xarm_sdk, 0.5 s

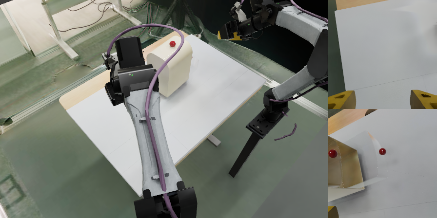R 322 -361 209, 68 23 -69, -13 -89 -43, 78. L 302 178 302, 64 -13 -76, -20 -98 0, 43. Camera -109 401 816, 44 -41 -80, -68 -73 0
right.set_servo_cartesian([321.8, -360.8, 209.2, -148.3, -35.3, -27.9])
right.set_gripper_position(705)
left.set_servo_cartesian([302.1, 178.5, 301.7, 179.7, -40.7, -11.4])
left.set_gripper_position(388)

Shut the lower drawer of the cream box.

right.set_servo_cartesian([357.3, -361.1, 186.9, -125.4, -32.3, -41.5])
left.set_servo_cartesian([323.5, 101.4, 301.2, 179.3, -48.0, -13.1])
left.set_gripper_position(386)
